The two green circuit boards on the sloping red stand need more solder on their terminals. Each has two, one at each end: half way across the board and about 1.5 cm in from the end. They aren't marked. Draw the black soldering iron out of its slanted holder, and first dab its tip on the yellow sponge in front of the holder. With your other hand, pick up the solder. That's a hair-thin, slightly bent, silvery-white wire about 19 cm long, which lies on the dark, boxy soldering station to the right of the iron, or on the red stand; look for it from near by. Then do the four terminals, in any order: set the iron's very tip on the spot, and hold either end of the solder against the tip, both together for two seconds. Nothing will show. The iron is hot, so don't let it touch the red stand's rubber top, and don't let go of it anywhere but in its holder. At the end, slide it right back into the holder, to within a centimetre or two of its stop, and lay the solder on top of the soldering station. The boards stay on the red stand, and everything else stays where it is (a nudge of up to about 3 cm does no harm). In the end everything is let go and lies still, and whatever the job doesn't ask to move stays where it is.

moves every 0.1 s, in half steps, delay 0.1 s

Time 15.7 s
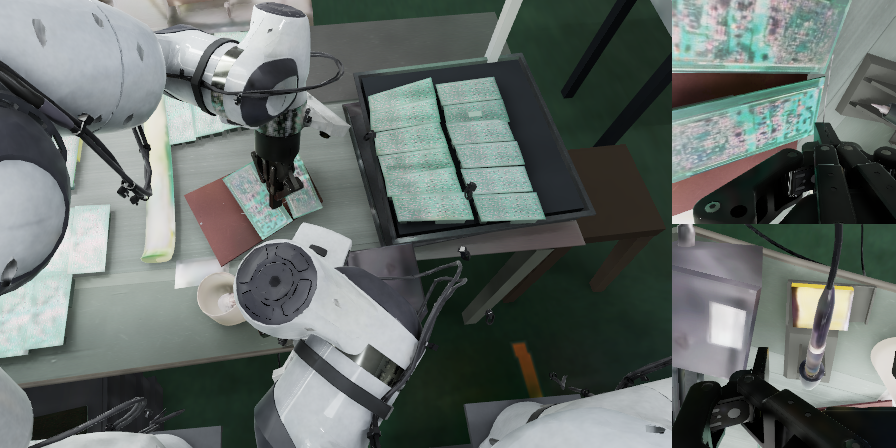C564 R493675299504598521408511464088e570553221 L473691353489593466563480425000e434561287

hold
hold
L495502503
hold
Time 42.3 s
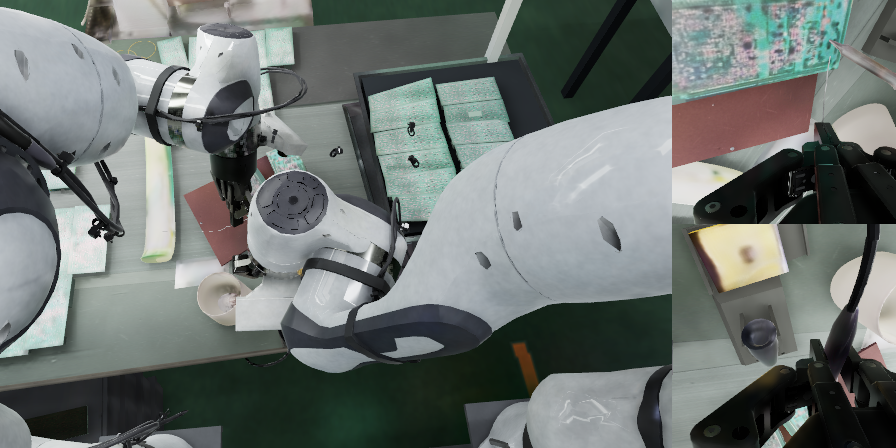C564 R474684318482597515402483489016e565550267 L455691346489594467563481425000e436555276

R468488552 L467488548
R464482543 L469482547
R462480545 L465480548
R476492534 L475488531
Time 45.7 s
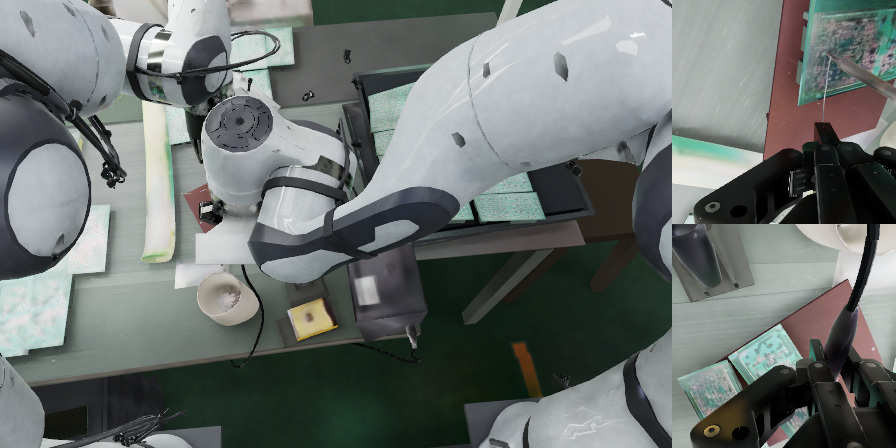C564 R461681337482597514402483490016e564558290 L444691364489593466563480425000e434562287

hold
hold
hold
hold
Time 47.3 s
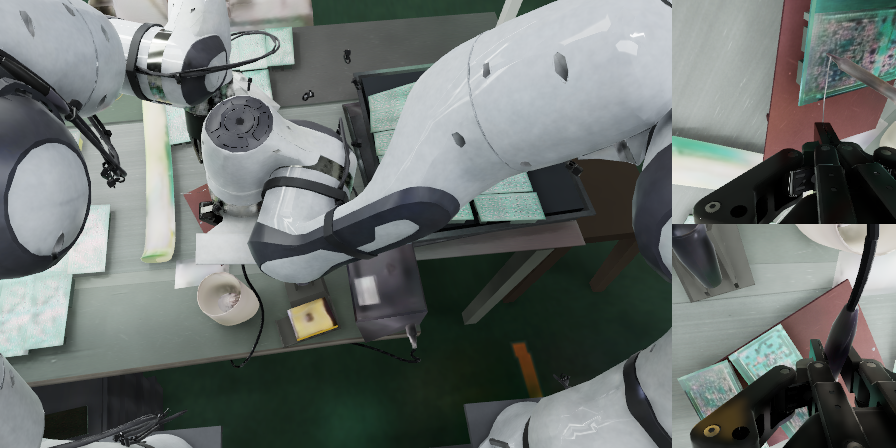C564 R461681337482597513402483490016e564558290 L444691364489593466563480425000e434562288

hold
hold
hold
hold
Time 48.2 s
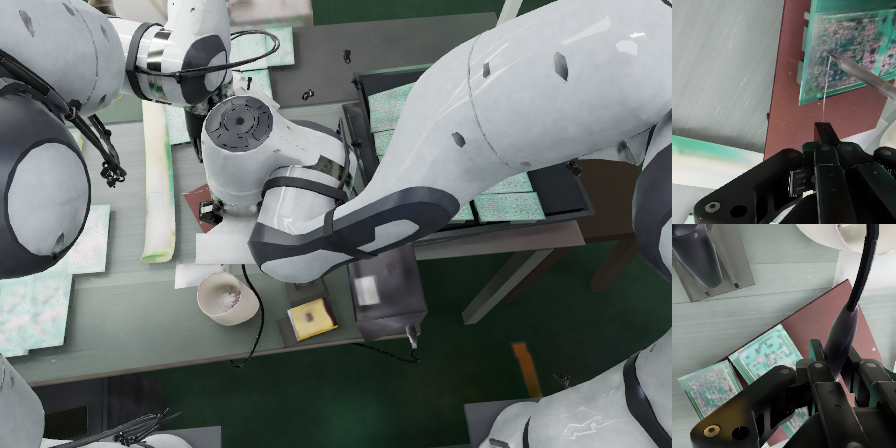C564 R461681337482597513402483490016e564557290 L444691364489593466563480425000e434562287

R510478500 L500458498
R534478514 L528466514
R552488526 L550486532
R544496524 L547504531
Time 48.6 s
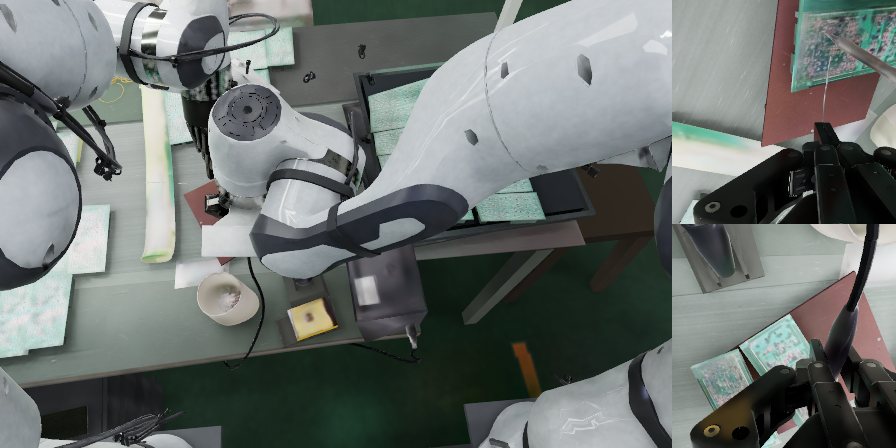C564 R465678340483597514402484490016e566556287 L446684366489594467563480425000e434561286

R537496520 L541504529
R535496516 L535494528
R543496526 L543494530
R526498514 L529502519
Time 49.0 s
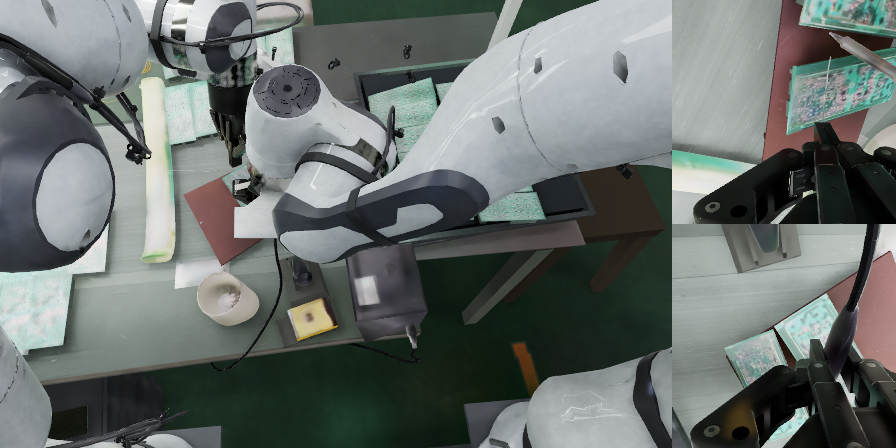C564 R475678346483597514402484490016e570554284 L456684372489594466563480425000e437565291

R515500507 L517506516
R517502508 L513504513
R518504510 L520504513
R509506504 L515508507
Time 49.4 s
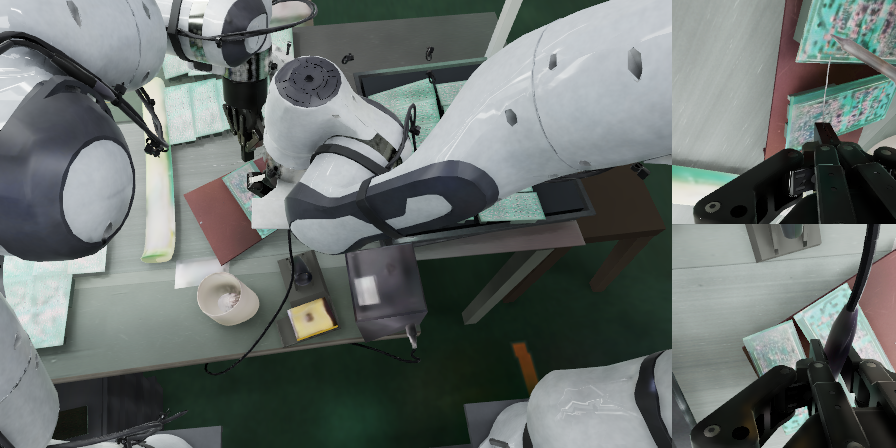C564 R479678349482597514402484490016e571553284 L460685376489594466563480425000e439568294

R500508498 L507510506
R498510498 L503512503e515508505
R498510500 L505514505e517508506
R496510499 L505514503
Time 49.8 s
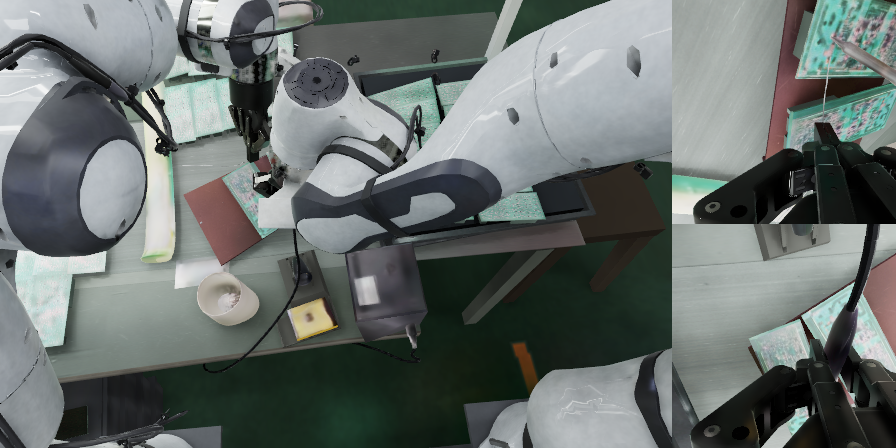C564 R481680349482597513402484490016e571554285 L462688376489593466563480425000e440570296

R497508497 L503512503
R497504497 L498506502
R497502497 L500502502
hold
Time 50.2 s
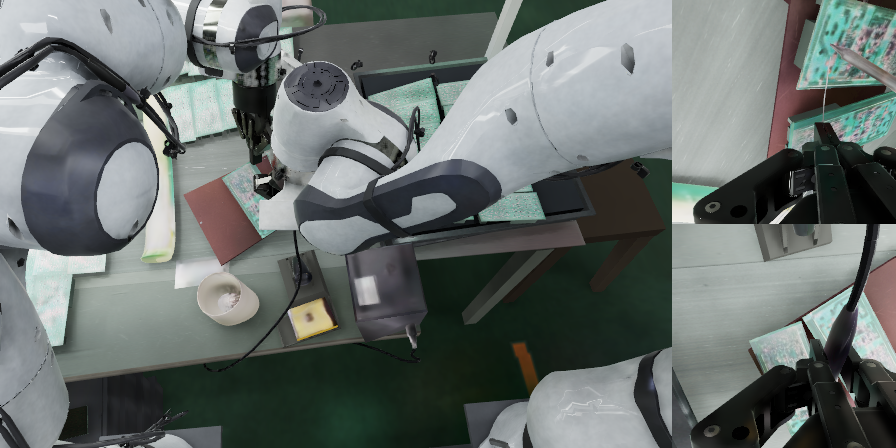C564 R481681349482597514402484490016e571554286 L462690377489593466563480425000e441571297

hold
hold
hold
hold
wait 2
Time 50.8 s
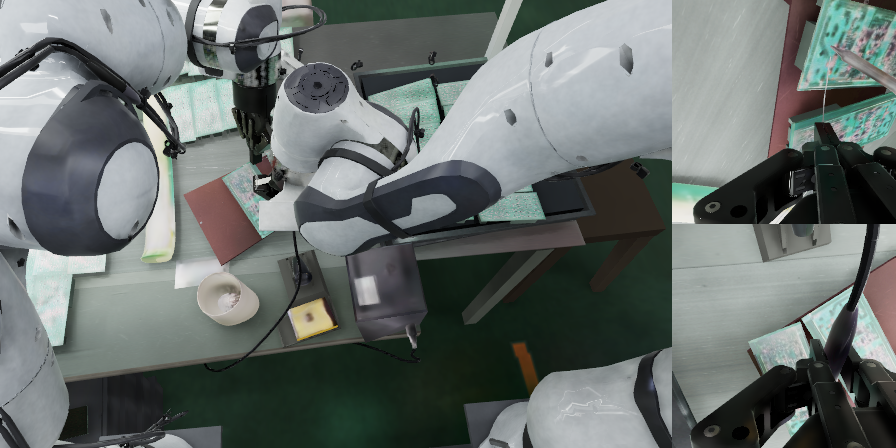C564 R480681349482597514402483490016e571554286 L462690377489593466563480425000e442571297

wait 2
L504504501
L508506500
L508506500
L504506499
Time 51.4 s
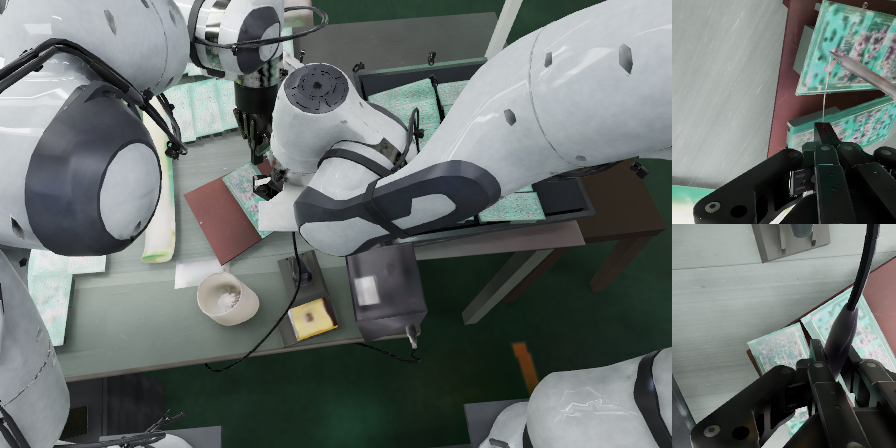C564 R480681349482597514402483490016e571554286 L464691377489593466563480425000e442571297

L500508498
L500506498
L500504500
hold
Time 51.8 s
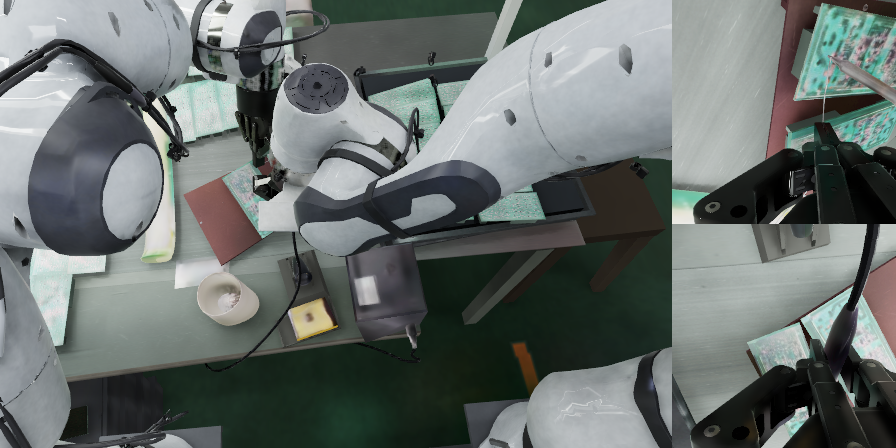C564 R480681349482597514402483490016e571554286 L464692376489593466563480425000e442571297

hold
hold
hold
hold
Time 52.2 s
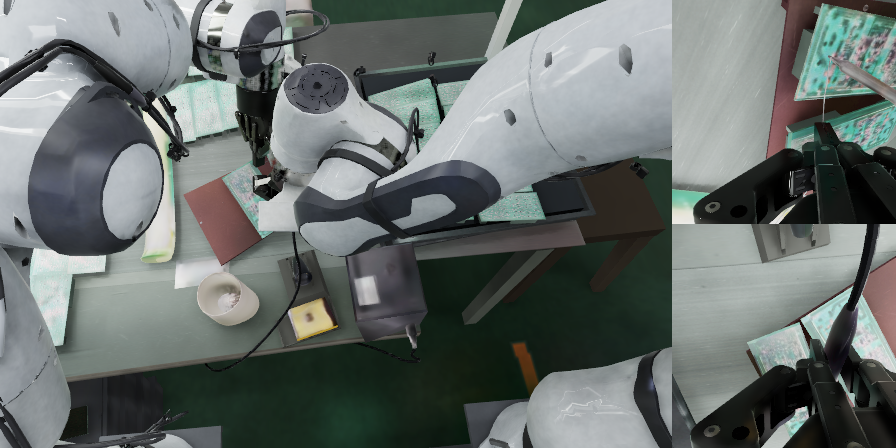C564 R480681349482597514402483490016e571554286 L463691377489594466563480425000e442571297

hold
hold
hold
hold
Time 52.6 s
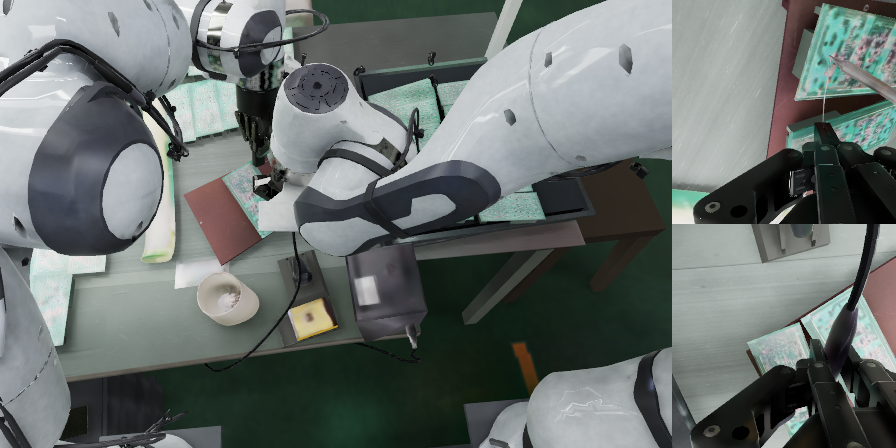C564 R480681349482597514402483490016e571554286 L463691377489594466563480425000e442571297

hold
hold
hold
hold
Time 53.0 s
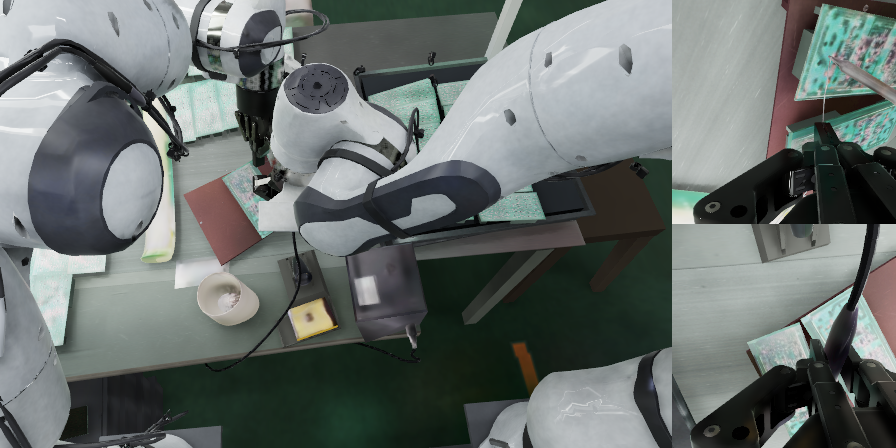C564 R480681349482597514402483490016e571554286 L464691377489593466563480425000e442571297

hold
hold
hold
hold
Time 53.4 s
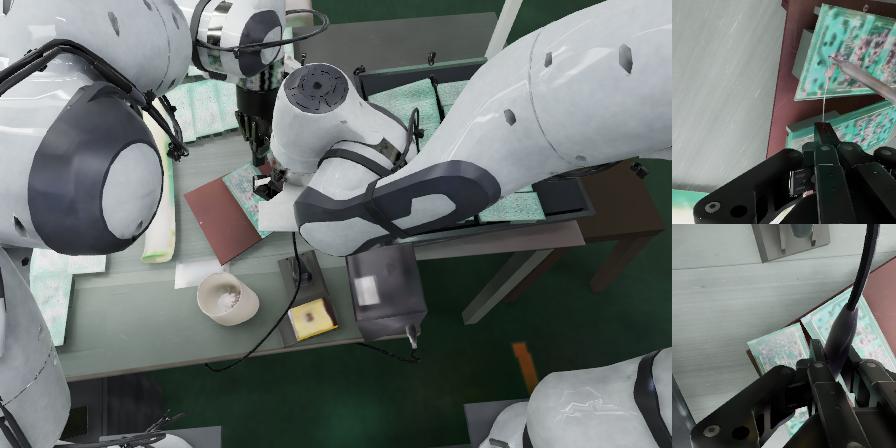C564 R480681349482597514402483490016e571554286 L464691377489593466563480425000e442571297

hold
hold
hold
hold
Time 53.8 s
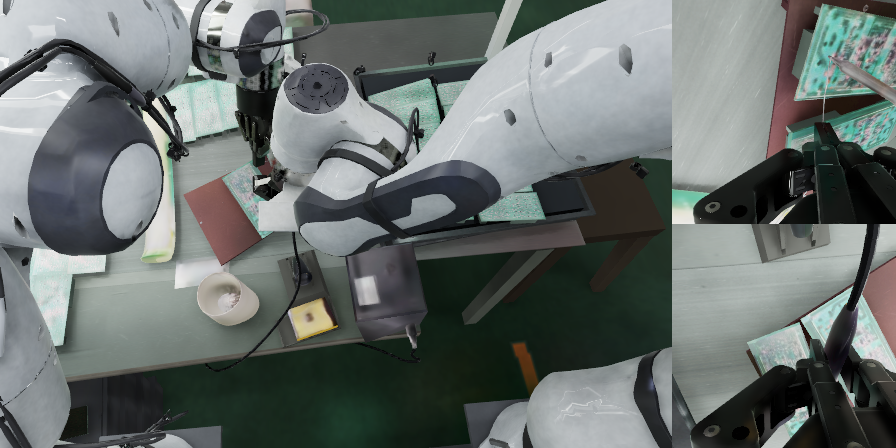C564 R480681349482597514402483490016e571554286 L464691377489593466563480425000e442571297

hold
hold
hold
L493490496
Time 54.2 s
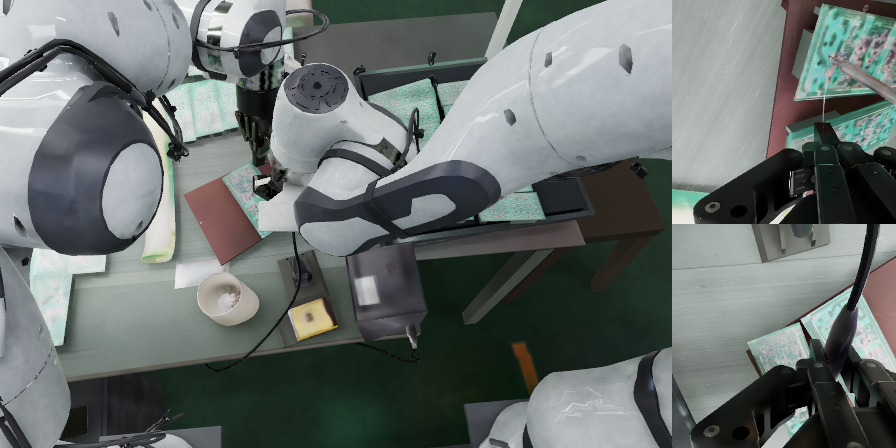C564 R480681349482597514402483490016e571554285 L463691377489593466563480425000e442571297

L483478492
R503486495 L478462487
R505474487500500498490 L479456485
R513468460501496494490 L488460487
R516470438502494492490 L496464491
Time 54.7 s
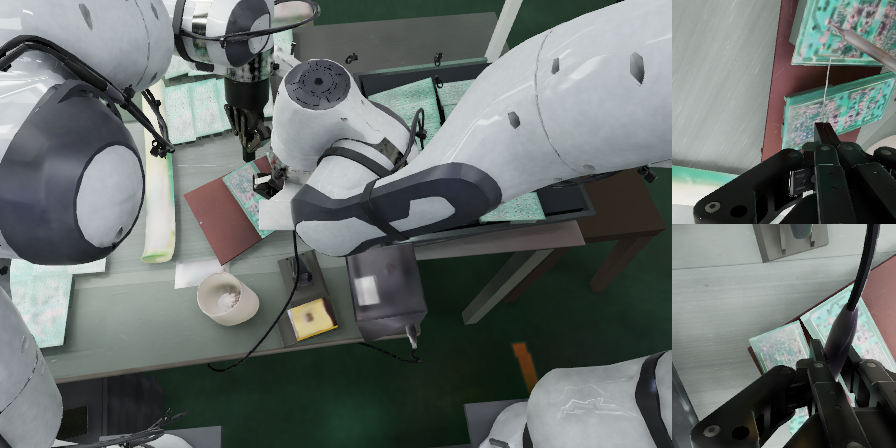C564 R481678347482597514402484489016e570552280 L460684375489593466563480425000e440567293

R516480446501496494490 L499476494
R518490447501496494490 L499482496
R518498438499494494490 L499486496
R522500429500492492490 L501484496
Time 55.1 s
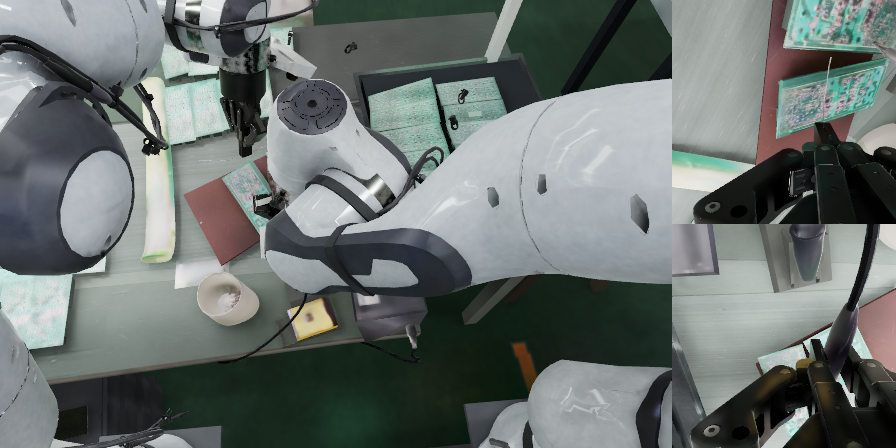C564 R485675334487598514402489484016e564549258 L459679374489593466563480425000e440565291

R511496451501496494490 L501486496
R514498456499496496490 L500494498
R519500449499494494490
R520498427502492492490
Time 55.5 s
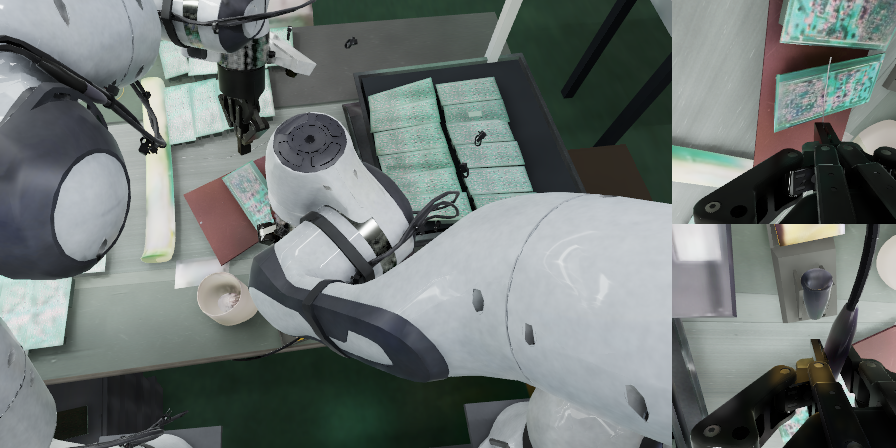C564 R487675325491599514402494480016e562549244 L459677374489593466563480425000e440564290

R512496447503496495490
R516498454499496496490
R519500449497494493490 Le511500498
R520496427500492492490 Le511500498
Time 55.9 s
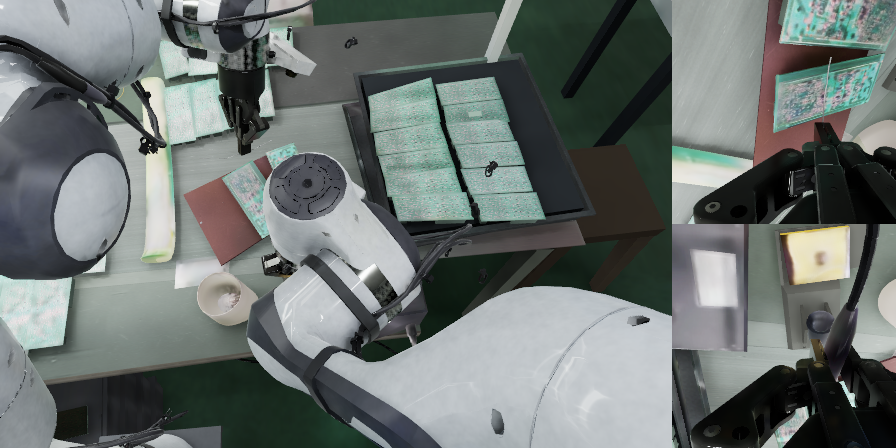C564 R491675314495599515403498476016e564551231 L459677374489593466563480425000e440564290

R513496448503496495490
R516498454501496496490
R517502449497494493490
R520498427500492492490
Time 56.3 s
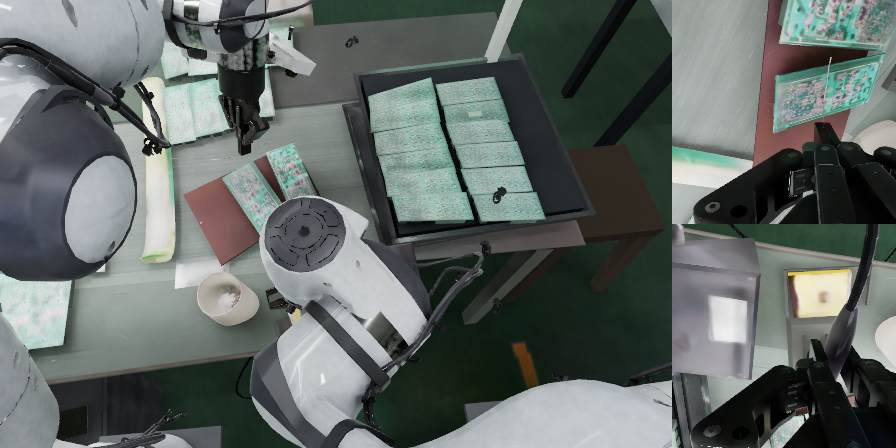C564 R494674303499599515404503471016e569554220 L459677374489593466563480425000e441564290

R513496450503496495490
R516498454501498494490
R520502447497496493490
R519498431500492492490
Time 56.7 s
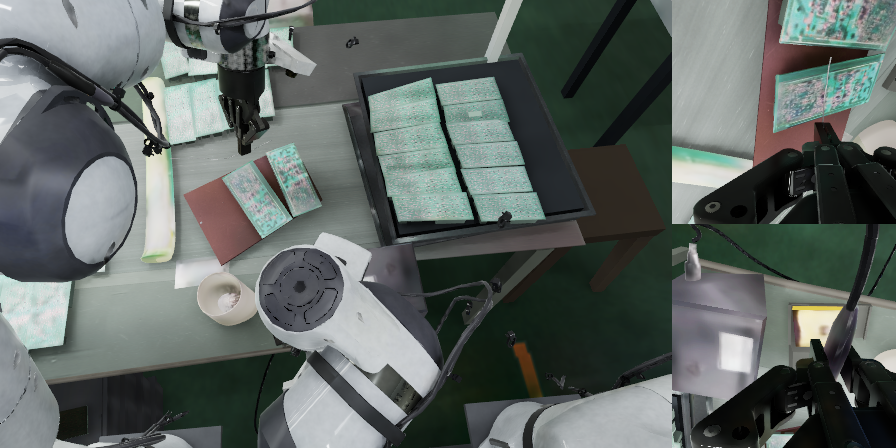C564 R497674291503599516406508468016e576558211 L459677374489593466563480425000e441564290

R518510436503494495490
R515528448
R503540484
R493540513
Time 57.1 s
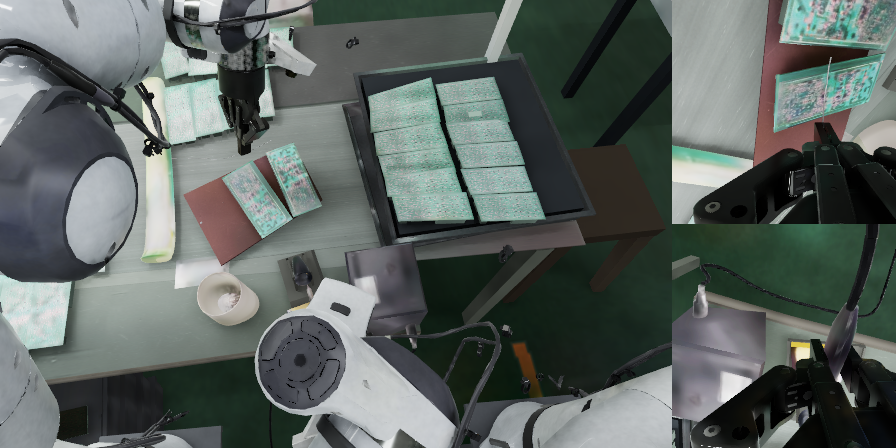C564 R500677280506598517407512464016e582560207 L459677374489593466563480425000e441564290

R484534537
R482526545
R482520545
R485524542
